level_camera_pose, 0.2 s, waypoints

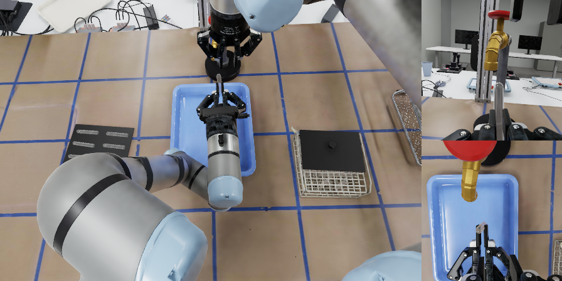R 25 509 430, 0 100 1, 100 0 3, 30. L 6 621 438, -2 10 99, 99 -10 3, 10. Camera 806, -3 91 41, 100 3 0
R506627357500600501600500503030 L501655359498510599599490503010

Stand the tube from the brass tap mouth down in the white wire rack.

R505639357500600500600500503030 L505651355497500600600500503000
